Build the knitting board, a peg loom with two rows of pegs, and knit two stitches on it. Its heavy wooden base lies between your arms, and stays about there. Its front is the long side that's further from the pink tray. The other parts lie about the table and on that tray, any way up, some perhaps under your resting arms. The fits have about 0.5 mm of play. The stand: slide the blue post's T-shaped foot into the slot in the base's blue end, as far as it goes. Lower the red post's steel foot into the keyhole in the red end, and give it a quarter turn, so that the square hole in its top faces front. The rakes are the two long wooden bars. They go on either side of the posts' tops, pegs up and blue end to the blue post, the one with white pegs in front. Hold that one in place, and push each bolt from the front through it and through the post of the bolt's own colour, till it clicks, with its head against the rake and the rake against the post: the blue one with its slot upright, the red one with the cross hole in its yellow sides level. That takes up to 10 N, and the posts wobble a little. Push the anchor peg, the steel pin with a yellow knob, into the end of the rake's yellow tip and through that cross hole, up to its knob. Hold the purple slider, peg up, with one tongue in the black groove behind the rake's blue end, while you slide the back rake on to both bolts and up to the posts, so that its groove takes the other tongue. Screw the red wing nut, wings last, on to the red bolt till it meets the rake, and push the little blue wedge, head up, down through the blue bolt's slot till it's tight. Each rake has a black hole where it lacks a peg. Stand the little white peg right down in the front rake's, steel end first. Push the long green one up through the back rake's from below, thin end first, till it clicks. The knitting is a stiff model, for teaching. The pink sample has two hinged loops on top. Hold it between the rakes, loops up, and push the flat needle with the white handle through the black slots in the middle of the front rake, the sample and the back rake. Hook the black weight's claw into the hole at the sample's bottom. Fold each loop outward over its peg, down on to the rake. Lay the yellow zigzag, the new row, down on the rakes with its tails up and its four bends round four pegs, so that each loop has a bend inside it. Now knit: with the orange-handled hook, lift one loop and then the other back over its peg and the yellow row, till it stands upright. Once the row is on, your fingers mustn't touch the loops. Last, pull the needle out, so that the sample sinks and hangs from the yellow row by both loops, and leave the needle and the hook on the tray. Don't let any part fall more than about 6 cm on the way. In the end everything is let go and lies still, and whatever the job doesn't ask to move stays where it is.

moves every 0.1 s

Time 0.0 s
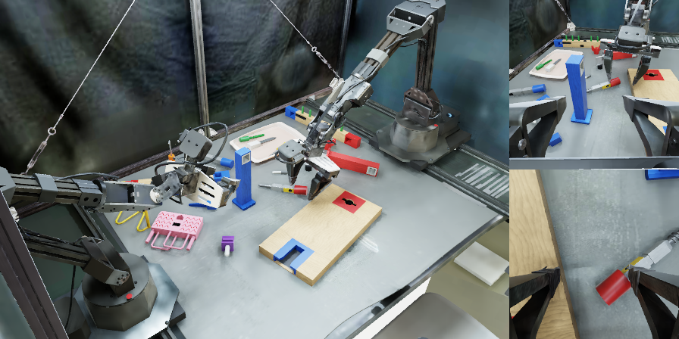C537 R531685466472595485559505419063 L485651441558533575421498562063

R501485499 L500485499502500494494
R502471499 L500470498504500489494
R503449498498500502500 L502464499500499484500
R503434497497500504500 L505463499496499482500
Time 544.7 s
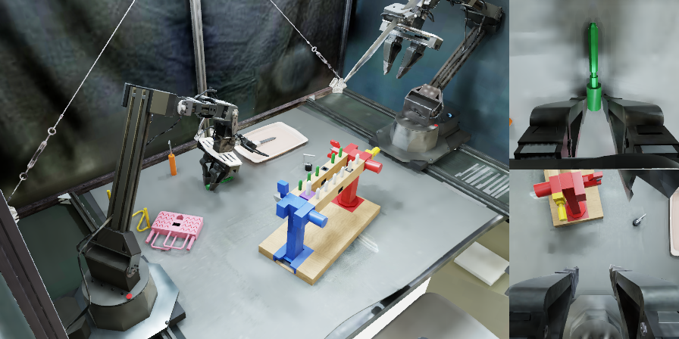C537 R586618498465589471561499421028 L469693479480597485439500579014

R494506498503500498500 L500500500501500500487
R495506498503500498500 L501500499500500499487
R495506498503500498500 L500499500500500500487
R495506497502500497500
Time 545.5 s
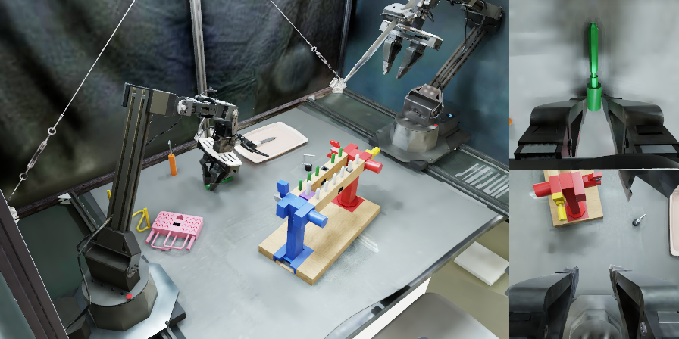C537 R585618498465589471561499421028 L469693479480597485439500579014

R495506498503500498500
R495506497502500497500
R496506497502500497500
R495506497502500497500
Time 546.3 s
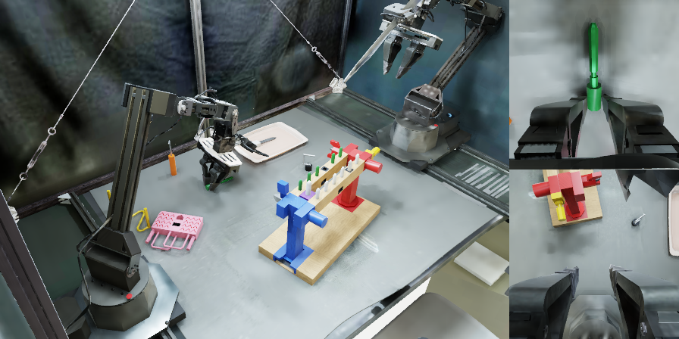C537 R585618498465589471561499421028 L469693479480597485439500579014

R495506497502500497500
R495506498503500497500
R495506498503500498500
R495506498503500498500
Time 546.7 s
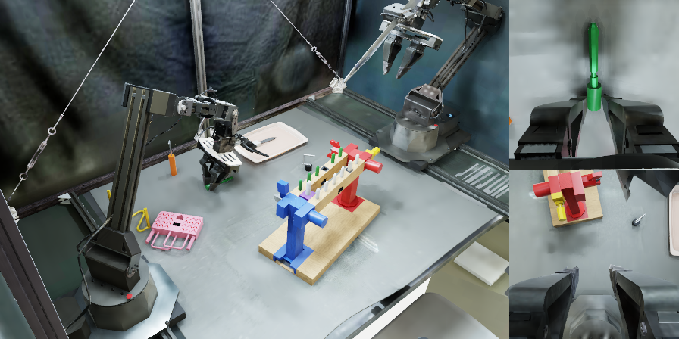C537 R585618498465589471561499421028 L469693479480597485439500579014

R495506498503500497500
R496506497502500497500 L500488501
R495506497502500497500 L500476501
R496506497502500497500 L502456503
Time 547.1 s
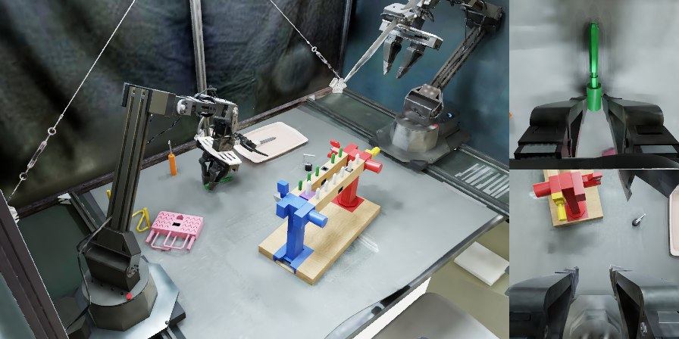C537 R586618498465589471561499421028 L469689478479596483439501579014

R495506498503500498500 L504440507502501498490
R495506498503500498500 L509432504500504495490
R495506497503500498500 L512430500497506492490
R496505497502500498500 L516441495494509489490
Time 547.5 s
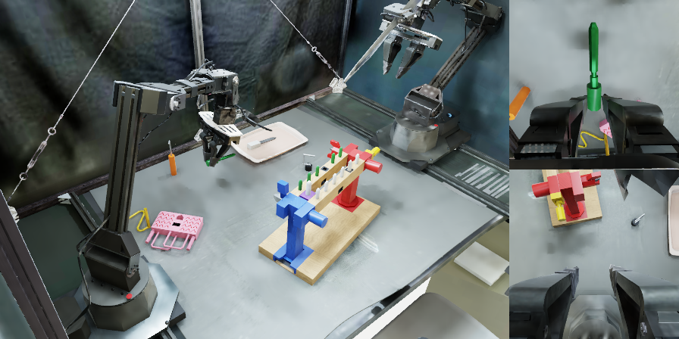C537 R585618498464589472561499421028 L472669478483597480443507582014

R496505497502499497500 L518453491492512486490
R495506497502500497500 L519466491491513485490
R495506498503500497500 L518473491491513484490
R495506498503500498500 L518481490492513484490
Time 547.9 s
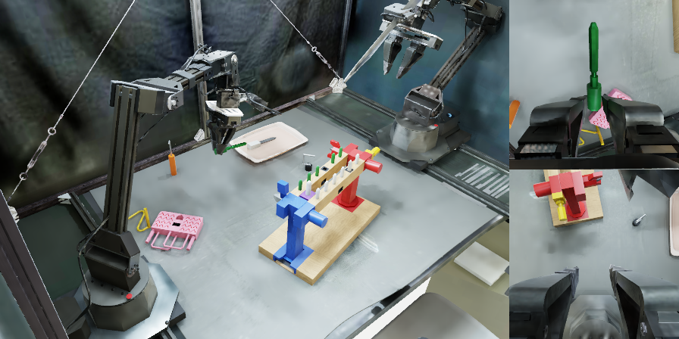C537 R586618498465589471561499421028 L478659473496595470460526588014

R495506498503500498500 L519486491492513484490
R495506497502500497500 L519490491493513483490
R495506497502500497500 L519493491493513482490
R495506497502500497500 L519495492493513482490
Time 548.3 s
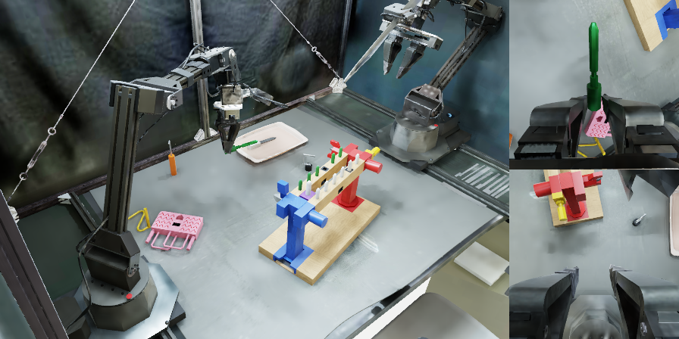C537 R586618498465589471561499421028 L485657470508592461482540590014

R495506498503500498500 L519497492492513482490
R495506498503500498500 L520498492493513482490
R495506497503500498500 L520499492494513481490
R495506497502500497500 L521499493495512480490
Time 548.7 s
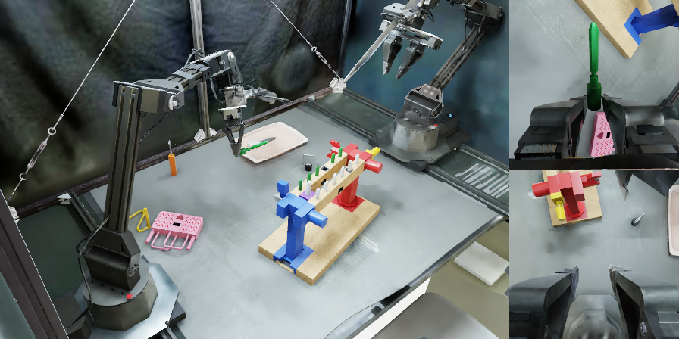C537 R585618498465589472561499421028 L491657466520585451506549587014

R495506497502500497500 L520500493495511480490
R495506497502500497500 L520501493495510480490
R495506497503500498500 L520502492494510480490
R495506497503500498500 L521504492495510479490
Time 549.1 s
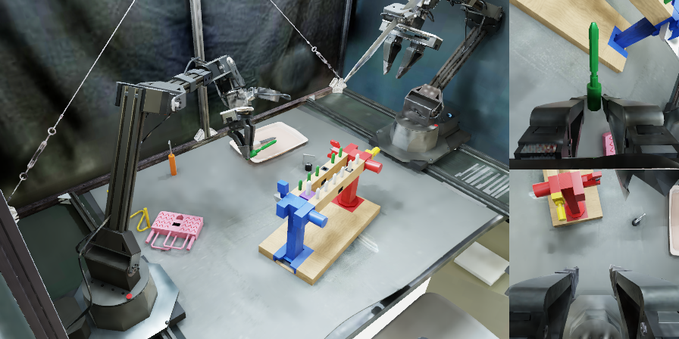C537 R585618498465589472561499421028 L498657464532576443529549582014

R495506497503499498500 L521504493495509478490
R496505497502500497500 L521504493496508478490
R495506497502500497500 L521504494496507478490
R495506497502500497500 L522505494497506477490
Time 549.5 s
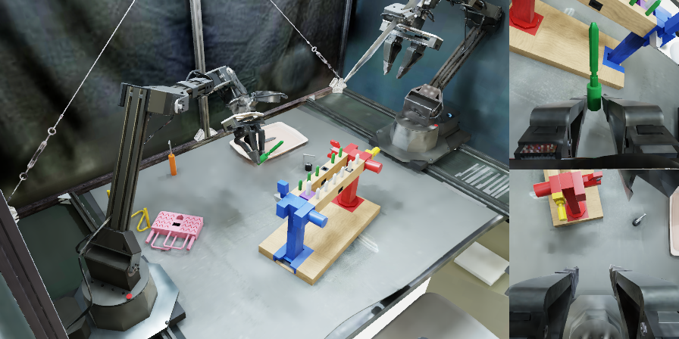C537 R586618498465589471561499421028 L506659462544564437550541576014

R495505498503500498500 L522506495497505477490
R494506498503500498500 L523507495498504477490
R495506498503500498500 L524508496498503476490
R495506497502500497500 L526511495498502476490
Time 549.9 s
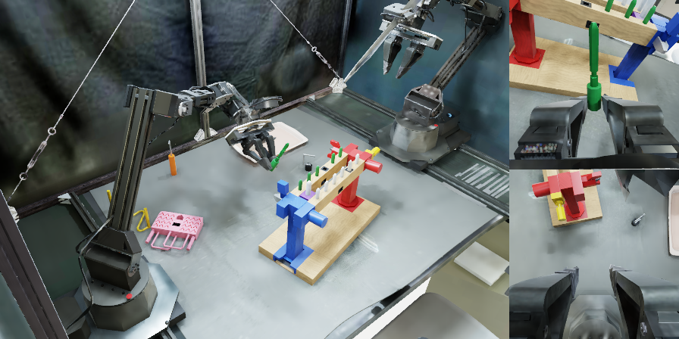C537 R585618498465589472561499421028 L514663460556550433564526573014

R495506497502500497500 L527513495499500476490
R495506497502500497500 L530517493500498477490
R495506498503500498500 L533520491500498478490
R495506498503500498500 L526515492499498484490
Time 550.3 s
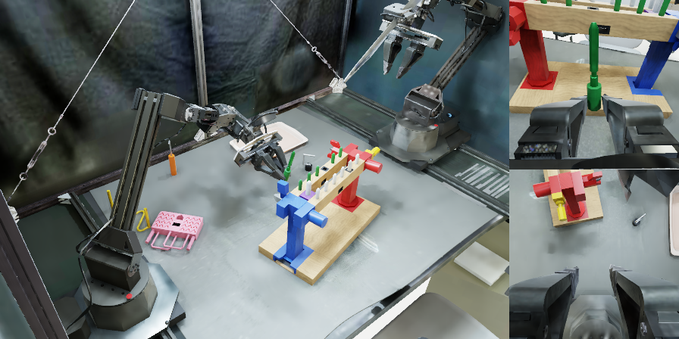C537 R585618498465589471561499421028 L523669459567534435567508574014

R495506497503499498500 L525516488499498489490
R496506497502499497500 L526519485500498490490
R495506497502500497500 L529521482500498491490
R495506497502500497500 L521513486500499494490
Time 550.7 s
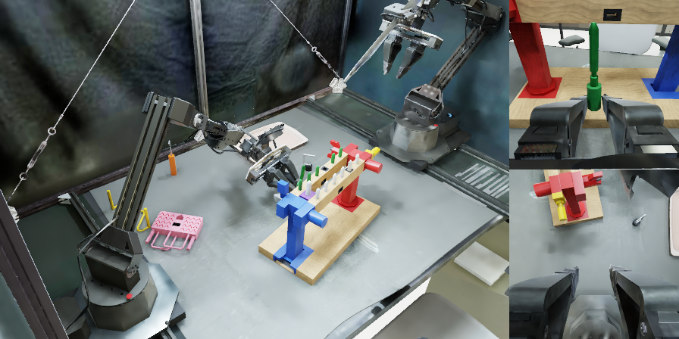C537 R586618498465589471562499421028 L531676455572528436566501575014

R495506497503500498500 L518508485500499496490
R495506497503500498500 L517507485
R495506497503500498500 L517507485
R495506497502500497500 L516506485
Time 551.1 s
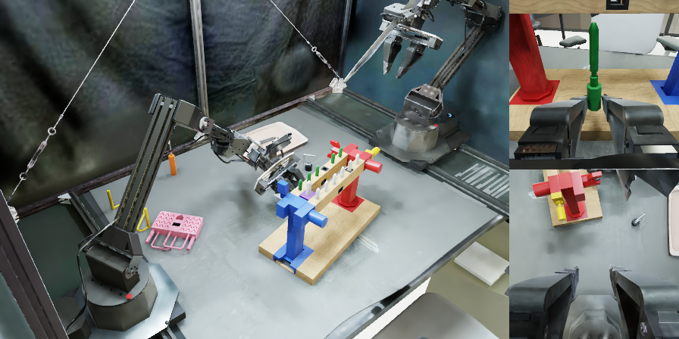C537 R585618498465589472561499421028 L536679451573527437565499576014

R495506497502500497500 L510503489
R495505497502500498500 L508500491
R495506497503500498500 L507500491
R495506498503500498500 L508499491
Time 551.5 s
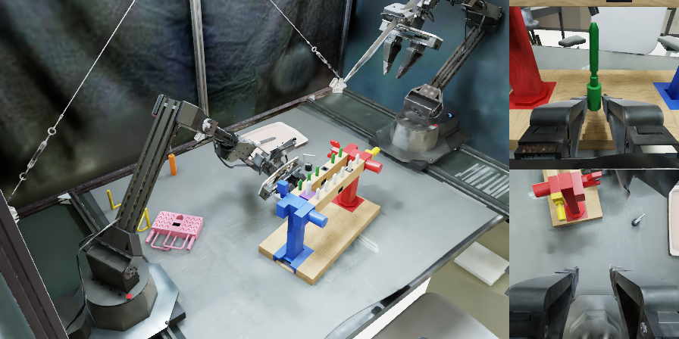C537 R585618498464589472561499421028 L538681448573527437565500576014

R495506497502500497500 L509498490
R495506497502500497500 L508498491
R495506498503500497500 L509497491
R495506498503500498500 L507496493
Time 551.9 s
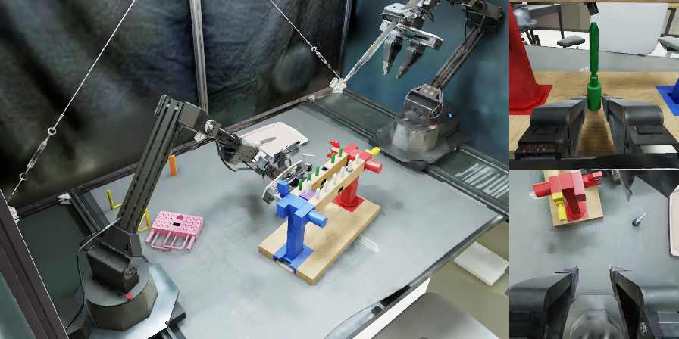C537 R586618498465589471561499421028 L541682446573527437565500576014

R495506498503500498500 L505496494
R495506498503500497500 L504495497
R496506497502500497500 L503495498
R495506497502500497500 L503495498
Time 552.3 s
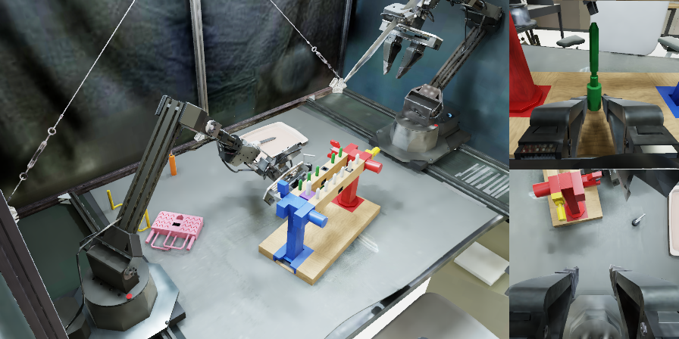C537 R585618498465589471561499421028 L541682445573527437565500576014

R495506497503500497500 L503494498
R495506498503500498500 L503494498
R495506498503499498500 L503494498
R495506497502500497500 L503494498
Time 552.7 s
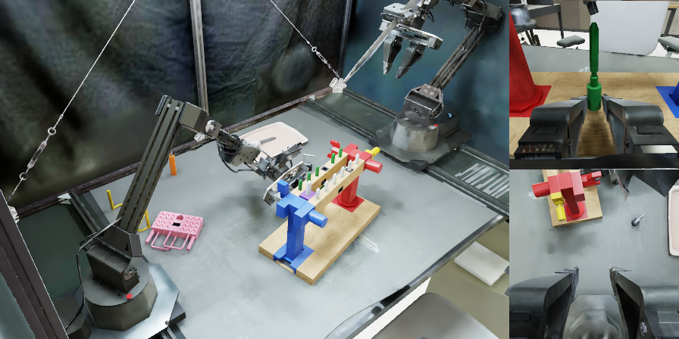C537 R585618498465589471561499421028 L541682445573527437565500576014

R495506497502500497500 L503494498
R496506497503500497500 L502495498
R495506498503500498500 L501496499
R495505498503500498500 L500497500
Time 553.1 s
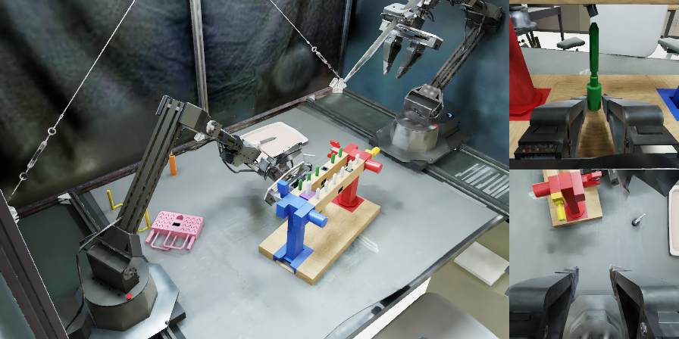C537 R585618498464589472561499421028 L542681445573526437565500576014

R495506497502499497500 L500497501
R495506497502499497500 L500497501
R495506498502500498500 L500498501
R495505498503501498500 L500498501
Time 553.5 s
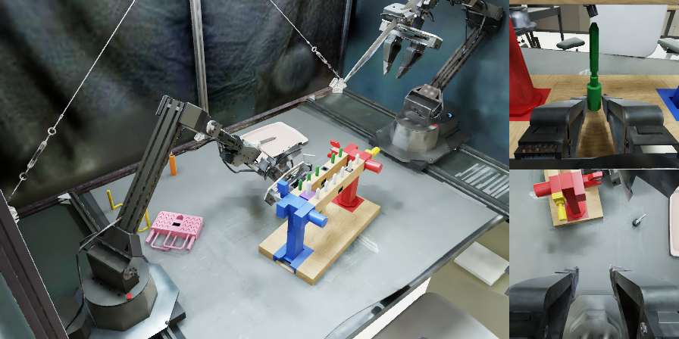C537 R585618498465589471561499421028 L542681444573526437565500576014

R495506497503500497500 L500497501
R496506497503500497500 L500498500
R496506497502500497500
R495506497502500498500
R495505497502500498500
R496505497503499498500 L501497500500499501490
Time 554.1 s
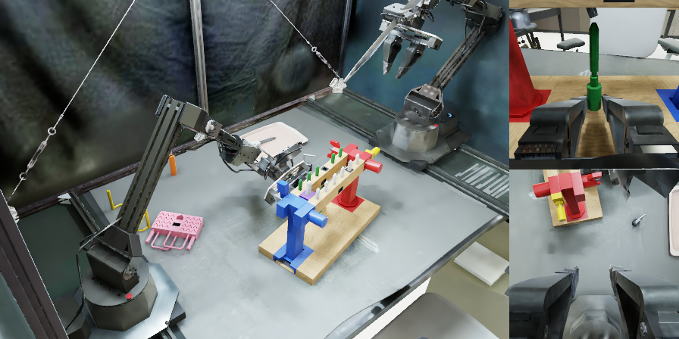C537 R585618498464589471561499421028 L542681444573526437565499576014

R496506498503500497500 L502497499
R496506497502500497500 L502497499
R496505497502500497500 L502499499
R495506497502500498500
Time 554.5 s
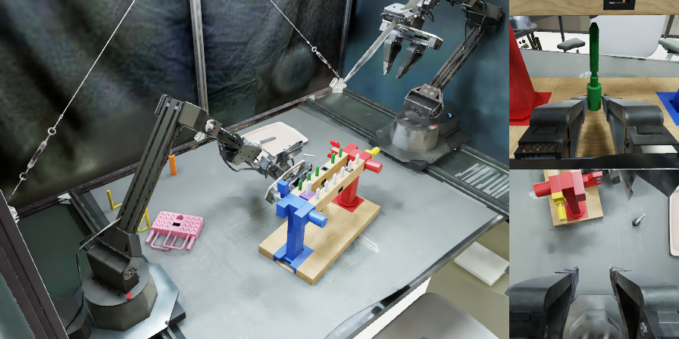C537 R585618498465589471561499421028 L542680444573526437565499576014

R495505498503500498500
R495505498503500498500
R495505497502500497500
R496505497502500497500
R495506497502500497500
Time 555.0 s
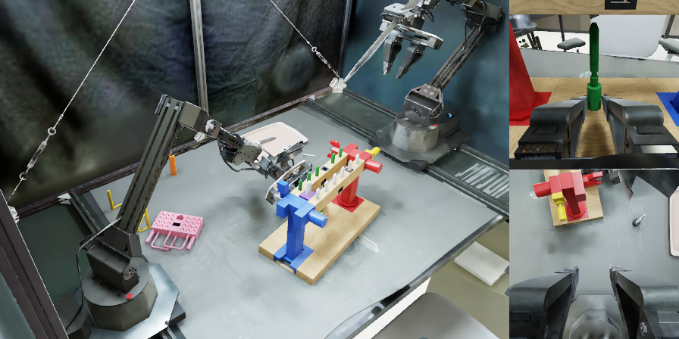C537 R586618498465589471561499421028 L542680444574526437565500576014

R495505498503500498500
R495506498503500498500
R495506498503500498500
R495505497502500497500
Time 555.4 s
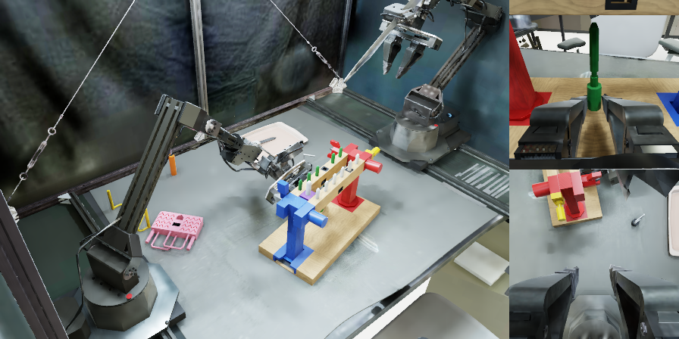C537 R585618498464589471561499421028 L542680444574526438565500576014

R496505497502500497500
R495505497502500497500
R495506497503500497500
R495506498503500497500
R495506498503500498500 L500498500501500501490
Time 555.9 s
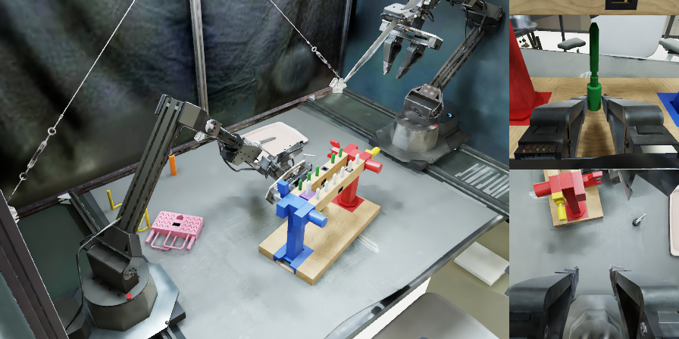C537 R586618498465589471561499421028 L542680444574526438565500576014

R495505498503500498500 L499497500
R495505497502500498500 L499498500
R496506497502500497500
R496505497502500497500
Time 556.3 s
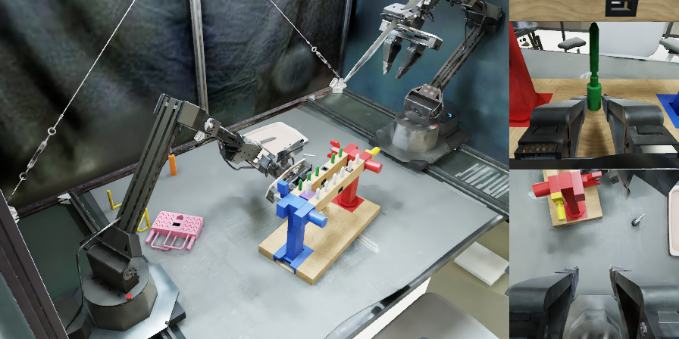C537 R585618498465589471561499421028 L542679444574527438565500576014

R495505497502500497500
R495505497503500498500
R495505498503500498500
R495505498503500498500
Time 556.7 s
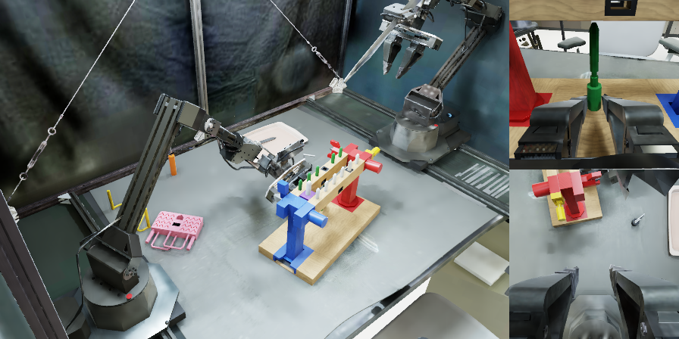C537 R585618498464589472561499421028 L542679444573527438565500576014

R495505497502499497500
R496505497502500497500
R495505497502500497500
R495505498503500498500
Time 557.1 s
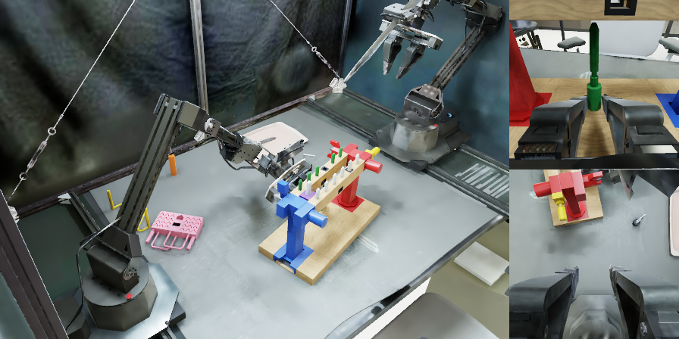C537 R586618498465589471562499421028 L542679444573527438565500576014

R495505498503500498500
R495506498503500497500
R495505497502500497500
R496505497502500498500
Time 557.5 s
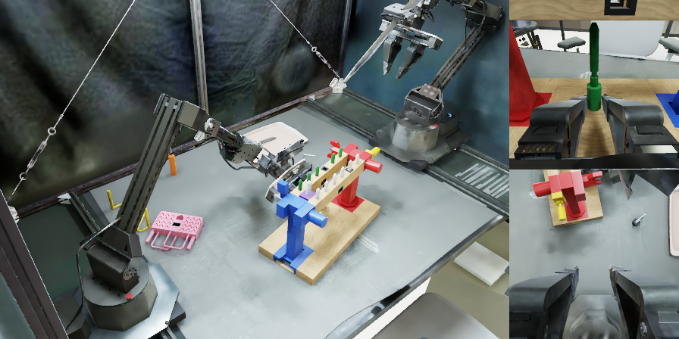C537 R585618498465589471562499421028 L542679444573527438565500576014

R495506497503500497500
R495505497502500498500
R496505497502500498500 L501494499
R495505497502500498500 L501489500499500499490
R496505497502500497500 L501487500
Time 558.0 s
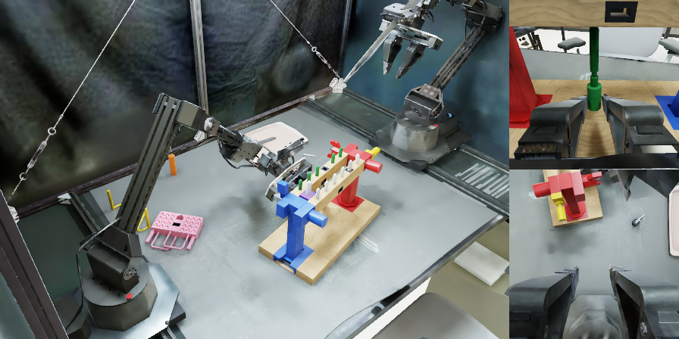C537 R585618498465589471561499421028 L542678444573527438565501576014

R496505497502500497500 L501486501
R495506498503500498500 L502483500
R495505498503500498500 L502480501
R495505498503500497500 L503480501501500496490
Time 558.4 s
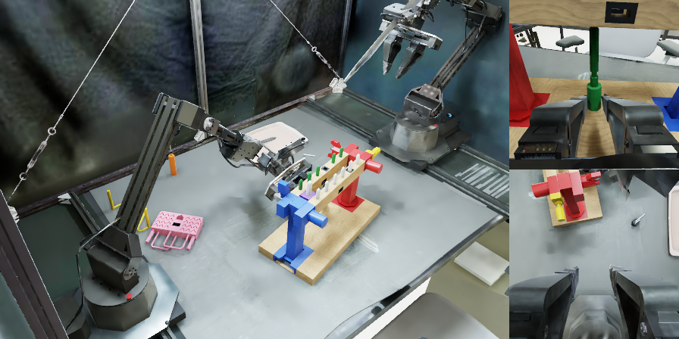C537 R585618498464589471561499421028 L542678444572528437565504576014

R496506497502500497500 L503481502501500496490
R496506497502500497500 L503481501502500496490
R495505497502500498500 L503480502502500495490
R495505498503500498500 L504481502502500495490
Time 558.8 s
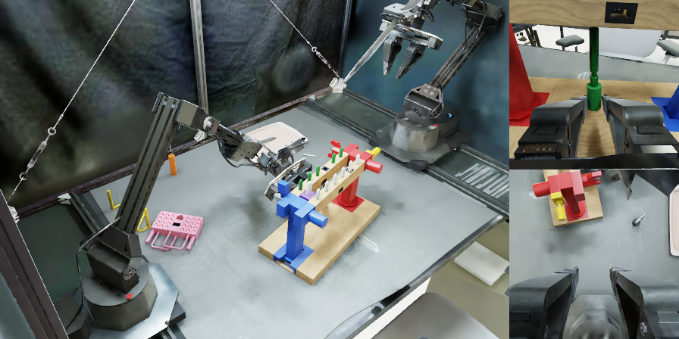C537 R585618498465589471561499421028 L541678444572529437564504576014

R495505498503500498500 L504481502502500495490
R495505497502500497500 L504481502502500495490
R496505497502500497500 L504481502502500495490
R495506497502500497500 L504480502502500495490
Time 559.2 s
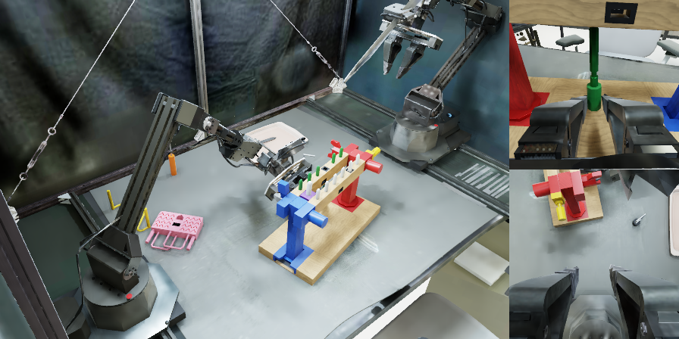C537 R586618498465589471561499421028 L541678444572529437564504576014

R495506498503500498500 L504481501501500495490
R495505498503500498500 L504481502502500495490
R495505497503500498500 L504481502501500495490
R495505497502500497500 L504481503501500495490
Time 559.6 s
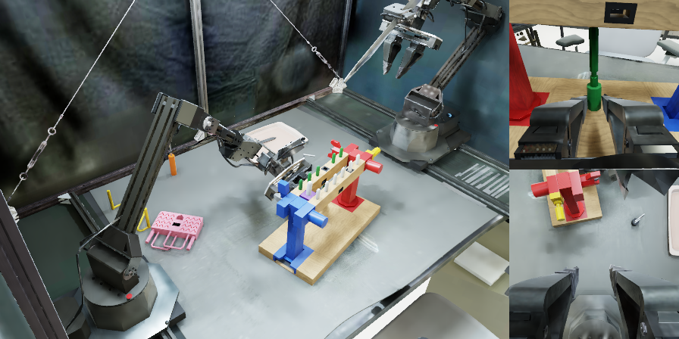C537 R585618498464589472561499421028 L541678444572529437564504576014

R496505497502500497500 L503482502502500495490
R496505497502499497500 L504481503502500495490
R495506498503500498500 L504481502502500495490
R494506498503500498500 L504481502502500495490
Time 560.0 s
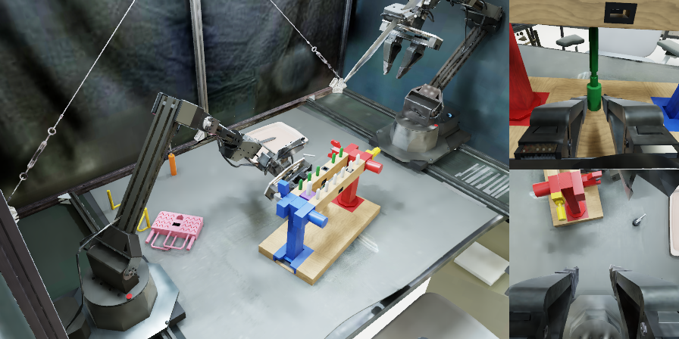C537 R585618498465589471561499421028 L541678444573529438564504576014

R495505497503500498500 L504482503501500495490
R495505497502500497500 L504481502501500495490
R495505497502500498500 L504481503502500495490
R495506497502500497500 L503487501501500496490
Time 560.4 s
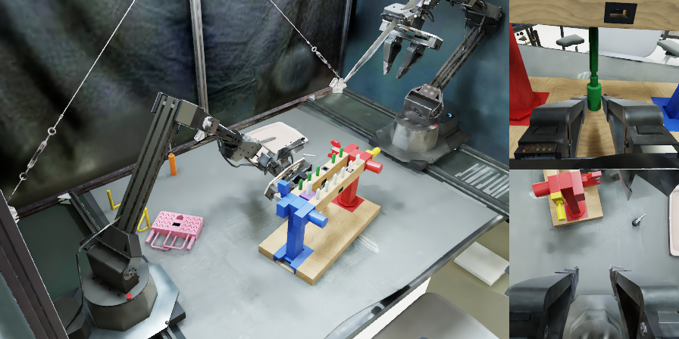C537 R586618498465589471561499421028 L541678444573529438564504577014

R495505498502500498500 L502492501501500498490
R495505498503500498500 L501496501
R495505498503500498500 L501499500500500499490
R495506497503500497500
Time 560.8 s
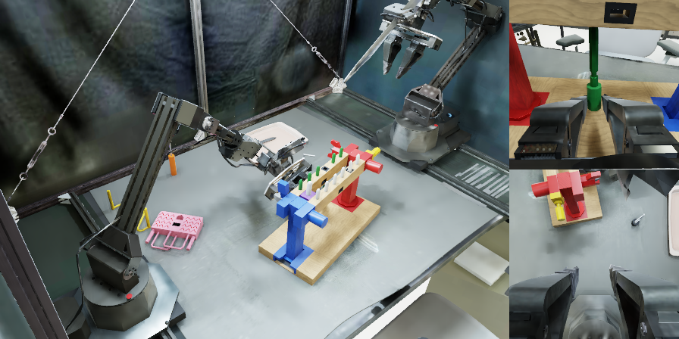C537 R585618498464589472561499421028 L541678444573529438564504577014

R496505497502500497500 L501501500500495500490
R496505497502500497500 L501503500500491500490
R495505497502500498500 L501504500501487500490
R495505497502500498500 L501506501500486500490
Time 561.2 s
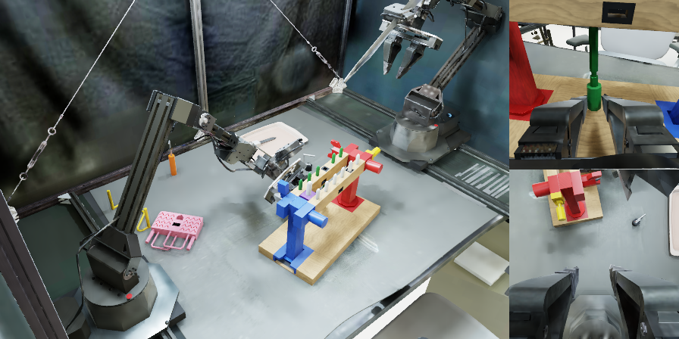C537 R585618498465589471561499421028 L541678444579529446555503583014

R495505498503500498500 L500507500500486500490
R495505498503500497500 L500509499500486500490
R495505497502500497500 L500509500499491501490
R495506497502500497500 L500508499499496502490
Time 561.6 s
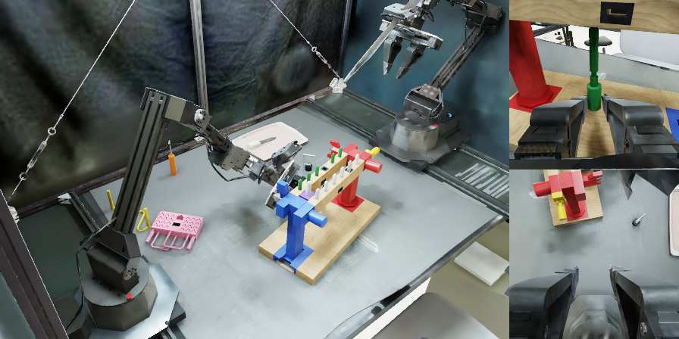C537 R586618498465589471561499421028 L542678444586528458543502590014

R495505497502500498500 L499508498
R494505498503500498500 L499509497
R495506498503500498500 L499509497
R495506497503500498500 L499509497
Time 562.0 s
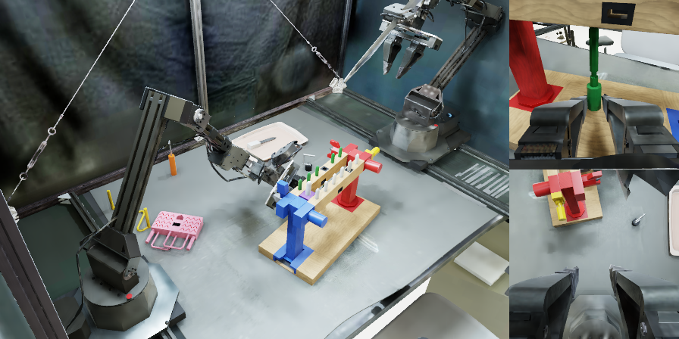C537 R585618498464589472561499421028 L542678445586528459543502590014

R496506497502500497500 L499509497
R496505497502500497500 L499508497
R495505497502500497500 L499508497
R495506498503500498500 L499509497
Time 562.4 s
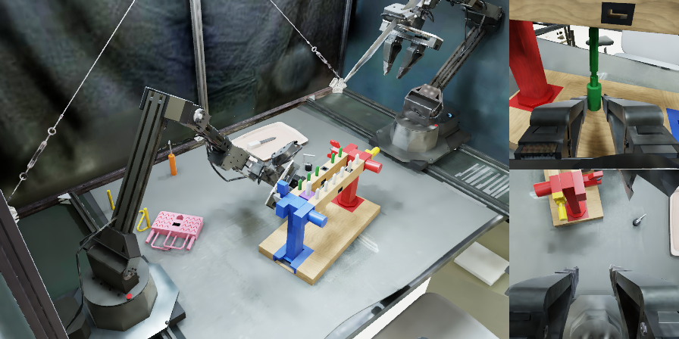C537 R586618498465589471561499421028 L542678445587528459543502590014

R494505498503500498500 L499508497
R495505498503500498500 L499509497
R495506497502500497500 L499508497
R495506497502500497500 L499508498
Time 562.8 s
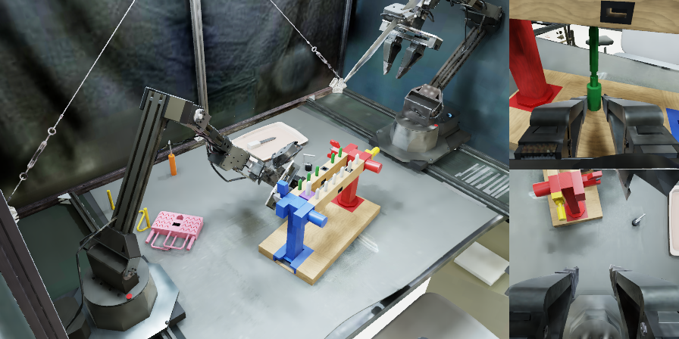C537 R586618498465589471561499421028 L542678444586529459543502590014

R495506498502500497500 L499507499
R495505498503500498500 L498508498
R495505498503500498500 L499508498
R495506498503500497500 L499507499
